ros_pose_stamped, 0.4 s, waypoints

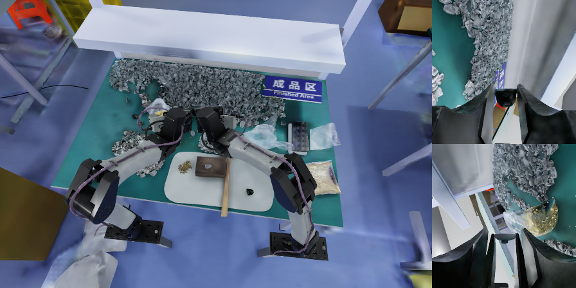R 441 109 177, 86 25 -44, -43 -8 -90, 43. L 438 148 173, 89 6 -44, 44 6 90, 29. Camera -86 0 929, 46 3 -89, 9 -100 1
right_pose: {position: {x: 0.4411, y: 0.1086, z: 0.1766}, orientation: {x: -0.667, y: 0.524, z: -0.309, w: 0.430}}
right_gripper: {position: 0.0431}
left_pose: {position: {x: 0.4377, y: 0.1477, z: 0.1729}, orientation: {x: 0.572, y: 0.628, z: 0.378, w: 0.367}}
left_gripper: {position: 0.0287}

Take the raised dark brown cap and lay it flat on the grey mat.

right_pose: {position: {x: 0.4408, y: 0.1083, z: 0.1748}, orientation: {x: -0.669, y: 0.524, z: -0.308, w: 0.427}}
right_gripper: {position: 0.0413}
left_pose: {position: {x: 0.4377, y: 0.1478, z: 0.1729}, orientation: {x: 0.572, y: 0.628, z: 0.379, w: 0.367}}
left_gripper: {position: 0.0178}
